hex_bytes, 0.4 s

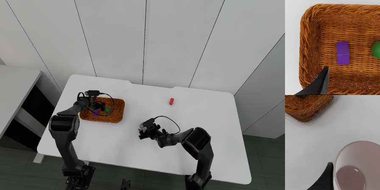R 36 987 411, -43 66 62, 84 4 54, 65. L -291 962 540, 2 93 36, 100 -1 -3, 99. Camera 1079, 2 83 56, 100 -2 0

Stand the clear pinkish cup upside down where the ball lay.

A118577448269FDD21C238008008007FC7FE80800A
